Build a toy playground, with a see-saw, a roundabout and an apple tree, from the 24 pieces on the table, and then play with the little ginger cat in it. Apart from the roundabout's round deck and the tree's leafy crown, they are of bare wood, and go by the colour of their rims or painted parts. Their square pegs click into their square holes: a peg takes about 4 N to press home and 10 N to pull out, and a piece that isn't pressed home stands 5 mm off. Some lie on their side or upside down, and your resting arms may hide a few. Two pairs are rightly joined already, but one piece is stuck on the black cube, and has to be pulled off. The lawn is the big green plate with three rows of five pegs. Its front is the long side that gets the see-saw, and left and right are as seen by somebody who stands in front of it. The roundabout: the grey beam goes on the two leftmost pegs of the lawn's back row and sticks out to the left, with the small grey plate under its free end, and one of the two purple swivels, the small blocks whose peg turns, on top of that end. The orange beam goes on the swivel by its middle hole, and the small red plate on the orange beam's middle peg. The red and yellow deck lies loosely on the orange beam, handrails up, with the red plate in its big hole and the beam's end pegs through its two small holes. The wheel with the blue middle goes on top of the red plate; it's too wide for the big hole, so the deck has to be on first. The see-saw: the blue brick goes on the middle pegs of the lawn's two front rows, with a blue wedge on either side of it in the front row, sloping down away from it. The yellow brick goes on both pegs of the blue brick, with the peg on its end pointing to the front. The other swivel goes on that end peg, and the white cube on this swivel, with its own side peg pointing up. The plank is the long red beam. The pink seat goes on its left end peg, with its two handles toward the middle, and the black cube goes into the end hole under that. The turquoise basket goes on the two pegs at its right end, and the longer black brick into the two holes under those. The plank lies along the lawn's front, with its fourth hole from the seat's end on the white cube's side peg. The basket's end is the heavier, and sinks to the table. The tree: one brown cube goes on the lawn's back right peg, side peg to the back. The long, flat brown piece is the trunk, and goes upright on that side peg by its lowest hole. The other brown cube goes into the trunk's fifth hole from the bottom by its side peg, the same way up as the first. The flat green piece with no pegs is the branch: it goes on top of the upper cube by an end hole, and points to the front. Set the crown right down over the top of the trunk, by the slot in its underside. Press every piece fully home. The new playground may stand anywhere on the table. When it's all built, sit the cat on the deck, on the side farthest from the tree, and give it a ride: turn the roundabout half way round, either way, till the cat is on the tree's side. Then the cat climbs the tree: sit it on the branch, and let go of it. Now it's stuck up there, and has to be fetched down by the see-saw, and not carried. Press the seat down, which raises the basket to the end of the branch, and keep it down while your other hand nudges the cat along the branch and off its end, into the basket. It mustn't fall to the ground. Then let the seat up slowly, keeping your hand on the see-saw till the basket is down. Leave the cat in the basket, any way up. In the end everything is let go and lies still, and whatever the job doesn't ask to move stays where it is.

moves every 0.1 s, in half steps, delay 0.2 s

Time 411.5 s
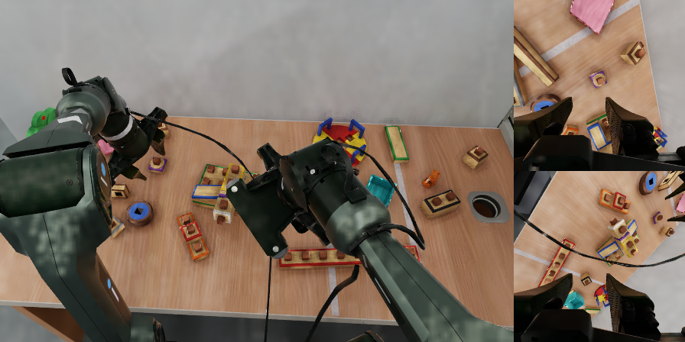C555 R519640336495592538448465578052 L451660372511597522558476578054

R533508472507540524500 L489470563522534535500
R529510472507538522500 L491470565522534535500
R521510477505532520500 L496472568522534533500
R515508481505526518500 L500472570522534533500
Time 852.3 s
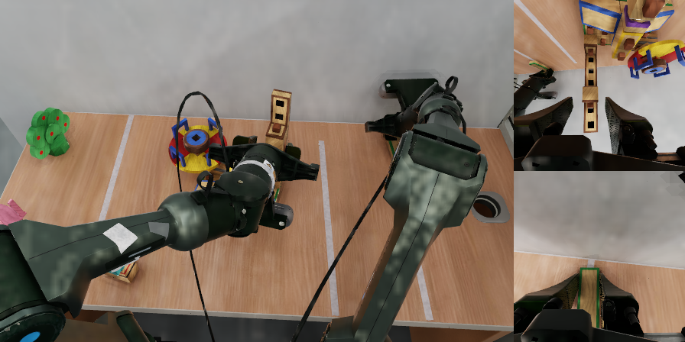C555 R580672403497587550600501505030 L510631360519554582403499523053

R464430470 L440478505489470487500
R456434456 L436488501487468485500
R458446454 L444494499487472485500
R457450450494498500490 L448500495487472485500
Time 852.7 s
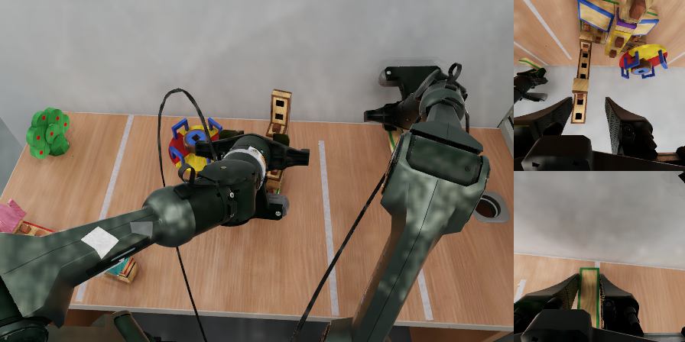C555 R576661400497586551600501505030 L503627360512557581401507510053

R455454444494498500490 L450502493487472485500
R453454440492500500490 L450504493487472485500
R451456436494500500490 L449508491487472485500
R450458433494500500490 L451510487487472485500
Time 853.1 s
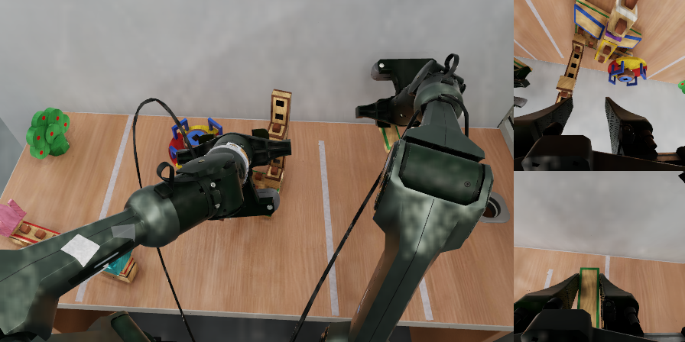C555 R569652393496587550600502505030 L495627359506562578401516495053

R452462432494500500490 L451514485487474485500
R452466430494500500490 L453518482485472485500
R450470427492500500490 L455520480485472483500
R452474426492500500490 L457520480485472483500
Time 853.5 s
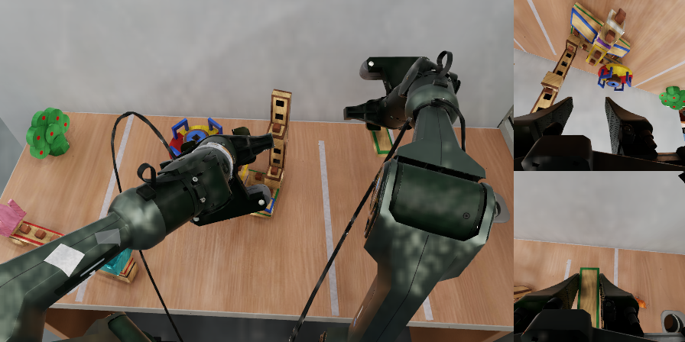C555 R561644383495587549600503504030 L488628357501567575405524481053

R452478424492502500490 L459520478485472483500
R454480422494502498490 L461520476485472481500
R454484422494502498490 L463520476487472481500
R456486420494502498490 L465520476487472481500
